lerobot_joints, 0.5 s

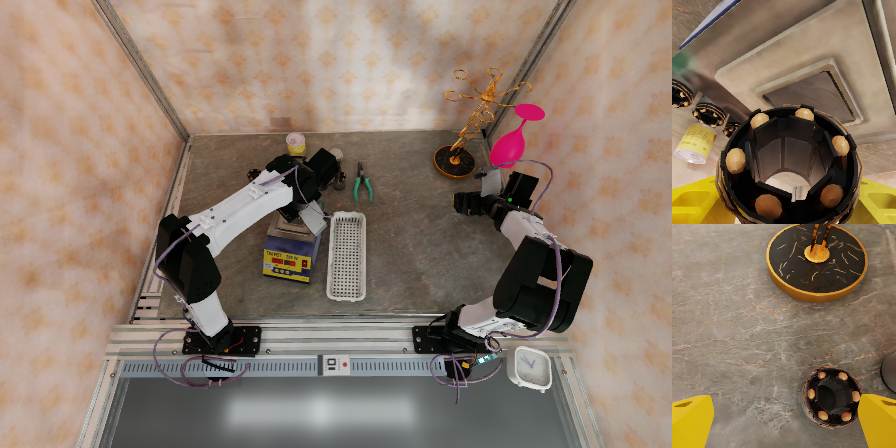R joints -24 87 48 -7 -22 -21, 386 -406 117, 75 7 -66, 11 -99 1, 77. L joints -38 103 94 -71 -25 94, 324 111 173, 40 21 -89, -70 70 -14, 49. Camera -115 3 852, 49 0 -87, 0 -100 0
{"right_j1.pos": -23.9, "right_j2.pos": 86.7, "right_j3.pos": 48.3, "right_j4.pos": -6.6, "right_j5.pos": -21.7, "right_j6.pos": -20.9, "right_grip.pos": 83, "left_j1.pos": -38.2, "left_j2.pos": 103.3, "left_j3.pos": 93.7, "left_j4.pos": -70.6, "left_j5.pos": -25.1, "left_j6.pos": 94.0, "left_grip.pos": 53}

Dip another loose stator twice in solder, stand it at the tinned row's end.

{"right_j1.pos": -25.7, "right_j2.pos": 91.1, "right_j3.pos": 46.5, "right_j4.pos": -2.7, "right_j5.pos": -17.5, "right_j6.pos": -18.5, "right_grip.pos": 83, "left_j1.pos": -39.4, "left_j2.pos": 101.0, "left_j3.pos": 90.4, "left_j4.pos": -69.3, "left_j5.pos": -33.7, "left_j6.pos": 96.8, "left_grip.pos": 8}
